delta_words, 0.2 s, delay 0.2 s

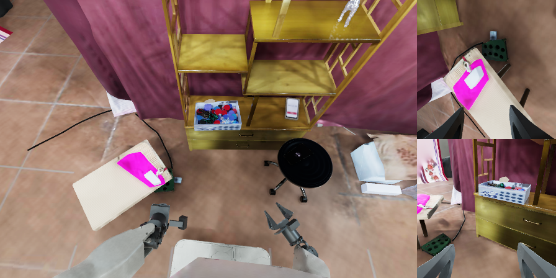R 278 954 155, -54 1 84, 84 0 54, 63. L -188 876 137, -3 86 50, -12 50 -86, 45. Base. Head 6 62. Camera 1099, 0 88 47, 100 0 0

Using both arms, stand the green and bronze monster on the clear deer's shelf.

R right 0 tipaway 0 open 1 L open 2 B520503491 E500500
